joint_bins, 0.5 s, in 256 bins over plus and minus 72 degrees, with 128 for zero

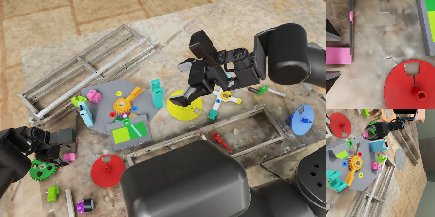R joints -83 -82 65 -138 -99 45 0, 387 -123 327, 45 69 -57, 84 -55 0, 106. L joints -46 61 -61 -99 -5 17 -71, 428 273 25, -2 -25 -97, -97 22 -4, 48. Camera 12 44 877, 48 -18 -86, -35 -94 0

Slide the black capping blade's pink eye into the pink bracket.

128 128 128 128 128 128 128 255 128 127 128 128 128 129 128 0
